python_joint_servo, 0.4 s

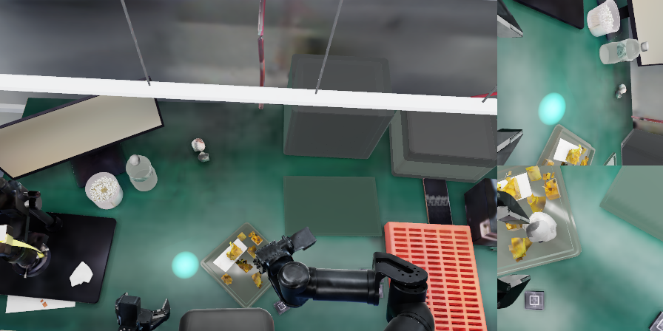R joints -50 -41 91 -118 -150 -49 -76, 328 -113 76, -1 0 -100, -86 -51 1, 69. L joints 57 12 4 -142 8 31 -3, 249 234 103, 79 -12 -61, -15 -99 0, 107. Camera 64 -28 1383, 42 -2 -91, 0 -100 2
right.servo_j([-0.871, -0.716, 1.595, -2.061, -2.619, -0.861, -1.325])
right.gripper.move(0.069)
left.servo_j([1.001, 0.201, 0.072, -2.480, 0.135, 0.543, -0.048])
left.gripper.move(0.107)

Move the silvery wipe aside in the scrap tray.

right.servo_j([-0.898, -0.632, 1.567, -1.893, -2.663, -0.774, -1.307])
right.gripper.move(0.070)
